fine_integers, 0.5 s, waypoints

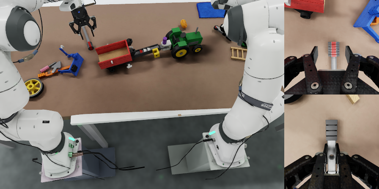R 590 -536 31, -11 -9 -99, -59 80 -1, 17. L 550 273 91, -36 -12 -93, -31 95 -1, 58. Camera -235 17 914, 44 -3 -90, -6 -100 0
58998,-53573,3072,9393,-28564,787,1659,54969,27349,9123,4293,-27264,970,5785

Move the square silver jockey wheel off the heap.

59496,-54060,2008,9401,-28554,720,1,54976,27355,9109,4318,-27236,969,5838
